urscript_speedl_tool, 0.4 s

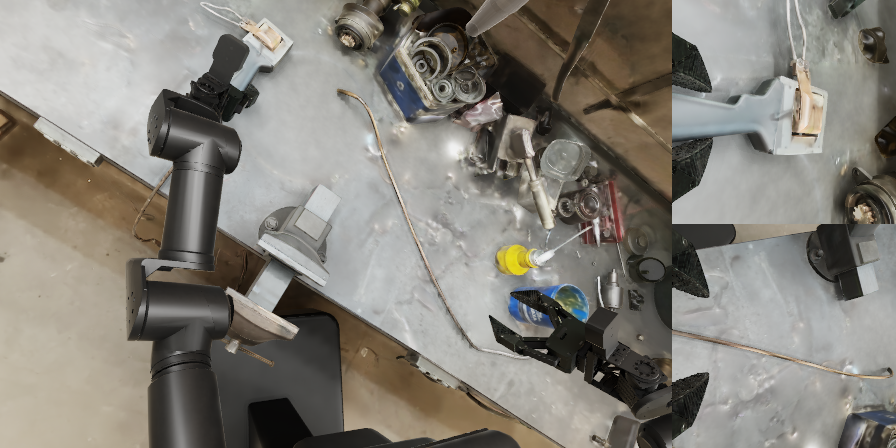R 568 696 -57, -36 82 45, 78 0 62, 69. L 54 874 430, 33 71 62, 88 0 -47, 43. Camera 905, 30 94 13, 95 -30 0

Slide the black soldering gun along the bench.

speedl(in_tool([0.000, 0.000, 0.000, 0.00, 0.00, 0.00]), a=5) # right
rq_move(66) # right
speedl(in_tool([-0.002, -0.001, -0.001, 0.00, 0.00, 0.00]), a=5) # left
rq_move(255) # left
